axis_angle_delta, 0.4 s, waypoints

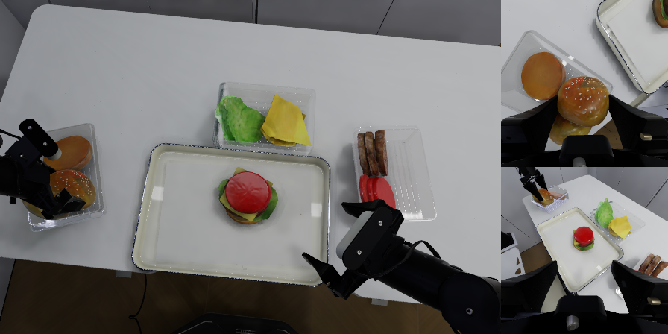R 263 -107 175, 39 59 -70, 83 -56 -2, 96. L 309 367 79, 13 -26 -96, -60 -79 13, 82. Camera 156 11 759, 33 3 -95, 11 -99 1

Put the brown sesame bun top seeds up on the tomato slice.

right position: 0.0 0.0 0.0; rotation: -0.24 0.44 0.87 0.1; gripper: 9.7
left position: 0.1 -0.2 2.4; rotation: 0.13 -0.99 0.02 3.5; gripper: 7.9
